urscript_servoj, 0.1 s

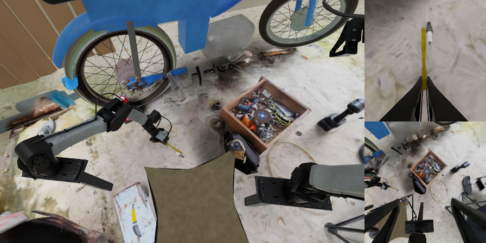R joints -14 77 98 -84 -5 -11, 272 -450 758, 46 -2 -89, -3 -100 1, 98. L joints -30 209 139 -18 38 84, 298 109 29, -27 -55 -79, -90 43 1, 10. Camera -95 -92 1032, 48 9 -87, 10 -99 -4
servoj([-0.2389, 1.3412, 1.7125, -1.4711, -0.0908, -0.1909]) # right
rq_move(0) # right
servoj([-0.5250, 3.6420, 2.4311, -0.3085, 0.6568, 1.4695]) # left
rq_move(228) # left

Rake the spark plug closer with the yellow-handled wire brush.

servoj([-0.5324, 3.6244, 2.3884, -0.2843, 0.6689, 1.4767]) # left
rq_move(255) # left
